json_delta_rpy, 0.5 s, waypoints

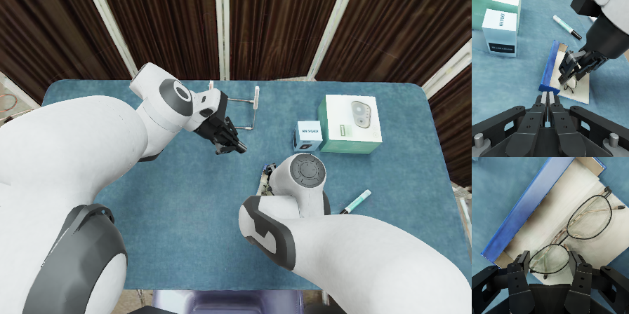R 513 -36 30, 14 8 -99, -81 -56 -16, 49. L 585 90 128, -7 -74 -67, -96 -12 24, 1. Camera 264 35 853, 37 8 -93, 23 -97 1

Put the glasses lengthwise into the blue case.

{"right": {"position": {"x": -1.0, "y": 2.6, "z": -7.3}, "rotation": {"roll": 0.9, "pitch": -0.7, "yaw": 0.1}, "grip": 0.11}, "left": {"position": {"x": 0.0, "y": -0.1, "z": 0.2}, "rotation": {"roll": -0.1, "pitch": -0.1, "yaw": 0.0}, "grip": 0.00}}
